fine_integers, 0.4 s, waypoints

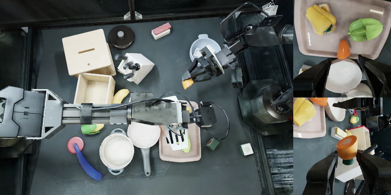R 97 -168 132, -41 80 -44, 8 52 85, 28. L -49 -100 83, -5 -10 -99, -99 -9 6, 49. Camera -97 -12 714, 24 -3 -97, -9 -100 1
9720,-16760,13220,1871,-23627,-13577,2820,-4871,-10039,8308,22391,-20384,471,4904

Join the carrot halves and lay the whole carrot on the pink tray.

9872,-17097,12950,1014,-23512,-13605,0,-5321,-10008,7120,22440,-20392,474,4870
